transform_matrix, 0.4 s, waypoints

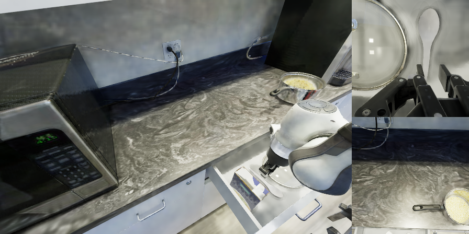R 426 54 -111, 2 0 -100, -5 100 0, 28. Camera 327 460 464, 69 -29 -66, -46 -88 -9
matrix: -0.999 -0.046 0.016 0.426 -0.046 0.999 0.000 0.054 -0.016 -0.001 -1.000 -0.111; gripper: 0.028

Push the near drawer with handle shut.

matrix: -0.999 -0.033 -0.010 0.385 -0.033 0.999 -0.004 0.075 0.011 -0.004 -1.000 0.005; gripper: 0.000
